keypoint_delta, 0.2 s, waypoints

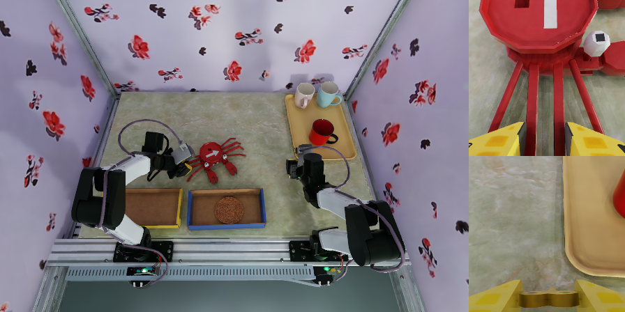R 255 881 503, -9 56 83, 99 1 10, 37. L -176 900 494, 58 74 34, 45 6 -89, 28. Camera 949, 1 86 51, 100 -1 0

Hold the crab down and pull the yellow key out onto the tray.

R503499504523475520503475511 L499500490494504503502507484
